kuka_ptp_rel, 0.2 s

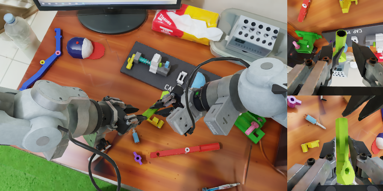R joints 59 63 -111 98 25 31 -22, 416 34 173, -14 62 -77, 39 75 53, 17. L joints 101 50 -55 -133 43 -2 17, 390 63 189, 39 -45 -80, 52 83 -21, 28. Camera 240 4 842, 29 10 -95, 32 -95 0

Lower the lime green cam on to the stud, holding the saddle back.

R: GRIP(0.0)
L: PTP_REL {A1 -5.12, A2 -2.83, A3 2.00, A4 -1.96, A5 -0.13, A6 -3.00, A7 -0.56}
L: GRIP(28.9)
